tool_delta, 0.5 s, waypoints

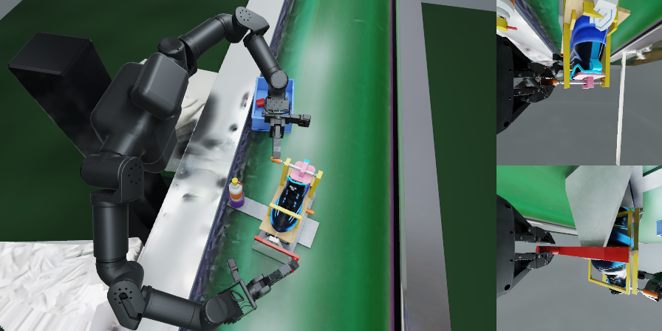R 146 1028 234, 86 0 50, 0 -100 0, 20. L 92 881 565, -7 -1 -100, 1 -100 1, 18. Camera 1197, -1 86 52, 100 1 0

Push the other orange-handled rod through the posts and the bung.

R499504501499500500480 L514497505501501501482
